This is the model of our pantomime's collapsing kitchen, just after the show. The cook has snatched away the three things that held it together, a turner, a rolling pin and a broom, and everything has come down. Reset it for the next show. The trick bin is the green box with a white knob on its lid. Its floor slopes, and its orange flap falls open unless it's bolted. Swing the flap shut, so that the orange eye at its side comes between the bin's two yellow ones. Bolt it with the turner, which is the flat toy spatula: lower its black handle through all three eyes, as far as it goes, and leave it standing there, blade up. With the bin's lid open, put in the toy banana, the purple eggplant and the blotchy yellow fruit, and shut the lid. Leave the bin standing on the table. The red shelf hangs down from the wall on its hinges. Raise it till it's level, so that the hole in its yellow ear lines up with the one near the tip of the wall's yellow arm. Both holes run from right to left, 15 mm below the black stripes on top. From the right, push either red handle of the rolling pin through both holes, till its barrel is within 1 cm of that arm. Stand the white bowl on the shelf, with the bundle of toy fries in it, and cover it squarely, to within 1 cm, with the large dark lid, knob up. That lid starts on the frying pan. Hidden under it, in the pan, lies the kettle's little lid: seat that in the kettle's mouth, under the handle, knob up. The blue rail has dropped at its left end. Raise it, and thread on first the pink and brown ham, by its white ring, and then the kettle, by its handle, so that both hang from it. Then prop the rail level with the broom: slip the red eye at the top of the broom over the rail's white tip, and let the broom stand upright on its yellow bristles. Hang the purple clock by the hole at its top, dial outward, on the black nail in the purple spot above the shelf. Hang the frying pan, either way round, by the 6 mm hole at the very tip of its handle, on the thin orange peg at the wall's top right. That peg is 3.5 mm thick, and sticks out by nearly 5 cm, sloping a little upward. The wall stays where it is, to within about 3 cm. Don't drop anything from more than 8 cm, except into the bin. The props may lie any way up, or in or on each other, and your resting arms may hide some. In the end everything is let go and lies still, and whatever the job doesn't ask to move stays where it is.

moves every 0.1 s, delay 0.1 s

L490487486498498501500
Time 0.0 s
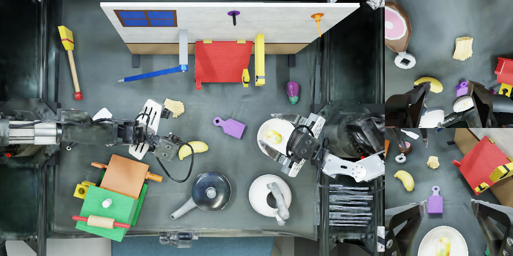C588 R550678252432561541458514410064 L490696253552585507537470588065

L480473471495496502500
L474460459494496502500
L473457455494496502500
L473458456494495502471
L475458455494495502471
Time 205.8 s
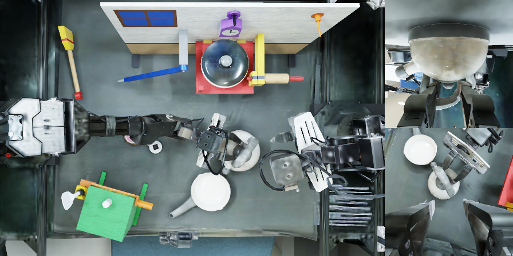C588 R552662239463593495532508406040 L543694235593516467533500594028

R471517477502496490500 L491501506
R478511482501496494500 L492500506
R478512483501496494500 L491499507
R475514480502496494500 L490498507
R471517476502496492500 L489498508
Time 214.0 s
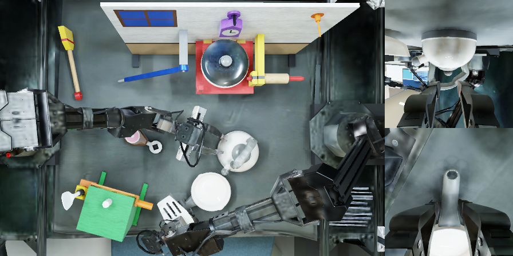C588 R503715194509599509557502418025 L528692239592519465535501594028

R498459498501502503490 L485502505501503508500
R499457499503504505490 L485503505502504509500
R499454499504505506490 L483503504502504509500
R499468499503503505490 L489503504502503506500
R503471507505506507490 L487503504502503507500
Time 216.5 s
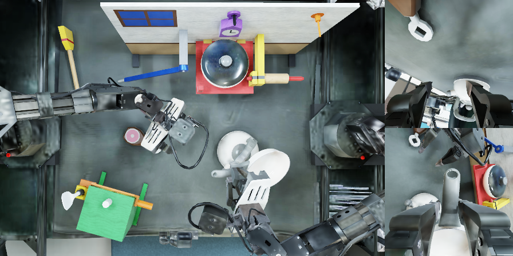C588 R527661231471576559482556419025 L499698242547574452553519582059

R515489524510508509490 L499499499506503506500
R517488527511509510490 L498499499506503507500
R515490524509507509490 L500499499505503506500
R516489525510508509490 L500499499506503506500
R518488527511509510490 L500500499507502507500
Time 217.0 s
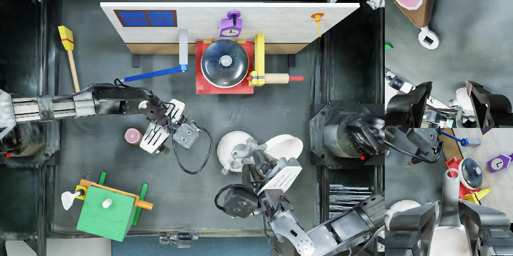C588 R535654242468564570463559428025 L496699242535583456554520582059

R515490523510507508490 L500501498505502506500
R515489524510508509490 L500501498506503507500
R517488527511509511490 L500503499506502508500
R514490523510508509490 L502504498506502506500
R515490523511508509490 L501505497506502507500
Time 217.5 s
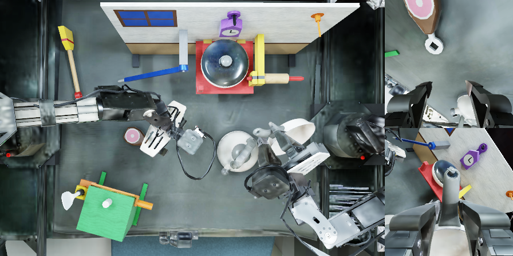C588 R543647253467551580443557440025 L493699242523590463553520582059

R517488526512509510490 L500505497507502508500
R514490522510507508490 L501505497505501507500
R515489523510508509490 L501505497506501507500
R517488526511509510490 L501505497507501508500
R514490523511509508490 L502505498506502506500
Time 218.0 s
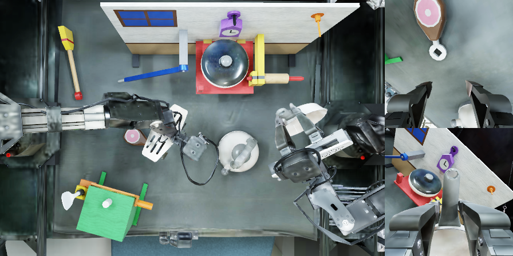C588 R551641264469537587428551453025 L491700241511595471551520584059

R516489524511509509490 L502505496506502507500
R518488526512510510490 L501505497507501508500
R515489521510509508490 L501506497506501506500
R516490522511509508490 L502505496507501506500
R518488524512510510490 L502505496508500507500
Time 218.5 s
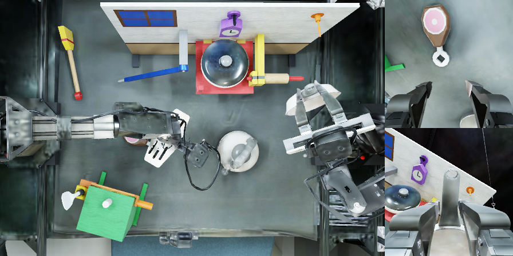C588 R560635275476522595414540469025 L488701241499598480549518585059

R514491520510508508490 L502505496506501506500
R515492522510509508490 L502505496507502506500
R517493524511510511490 L502504496508501507500
R513495519509509508490 L502505496507501506500
R511504522507509507490 L502505495507501506500
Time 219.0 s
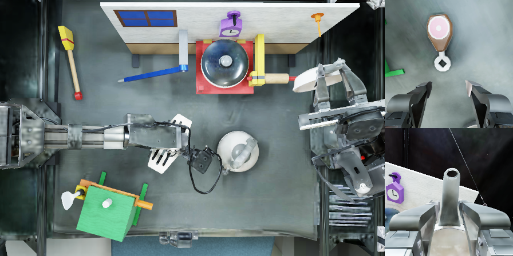C588 R570630286486509599404523484025 L486701240487599491548515587059

R509512527506509509490 L502505496507500507500
R507513525505508507490 L502504496506500506500
R495515524500507507490 L501504495507501506500
R484517525495506510490 L501505495509501507500
R484525519496505506490 L500505494511501509500
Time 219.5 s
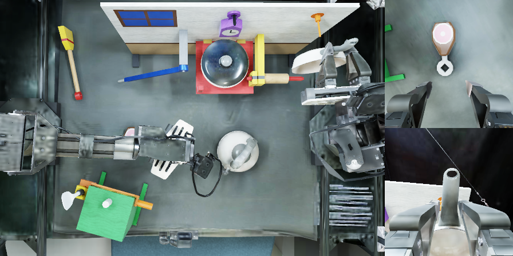C588 R572635297495508600400503495025 L485702239476597501546511588059

R488530511498503501490 L499505494511501509500
R490532503501500496490 L500505494511501508500
R493531502501500494490 L501505495509500507500
R495527502502501494490 L501505496508500506500
R496519502502501494490 L503504497505501503500
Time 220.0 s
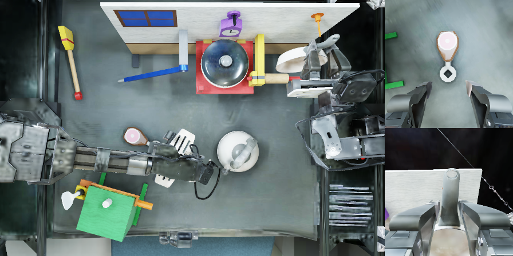C588 R570645299496511599400498496025 L483703237462591515545504589059

R497516502502501494490 L503504497504501502500
R497515502502501495490 L503504497504501502500
R497516502502501495490 L503504497504500502500
R498515502502501494490 L503504496503500502500
R498515502502501494490 L503504496503501501500
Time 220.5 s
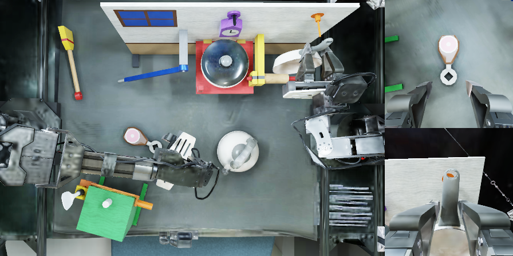C588 R570650299496511599400498496025 L482703237458589519544502590059

R498514502502501494490 L503504497503501501500
R498514502502501495490 L503504497504501501500
R498511502501501495490 L504504497
R498508502502501494490 L504504497
R498507502502502494490 L505504497
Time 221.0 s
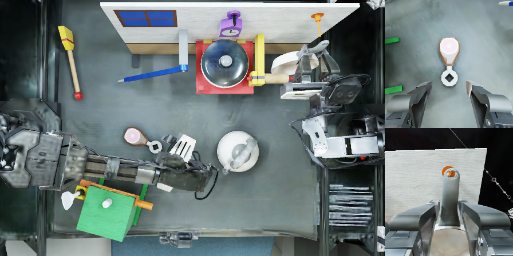C588 R570653299496511599400498496025 L481703237456587522545500589059

R498506502502501495490 L504504498
R498505502502501495490 L504504498
R498505502502501495490 L504503497
R499503502502501496490 L503502498
R500502501
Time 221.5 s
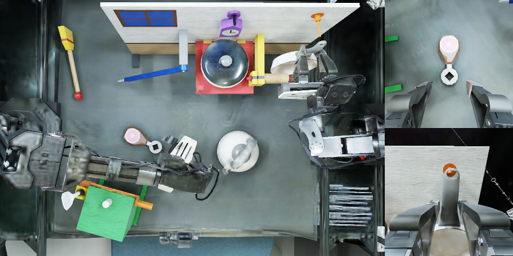C588 R569654300497510599400501497025 L482704236456587523545499589059

hold
hold
hold
hold
R500500502 L499505501
R499499504 L497509502
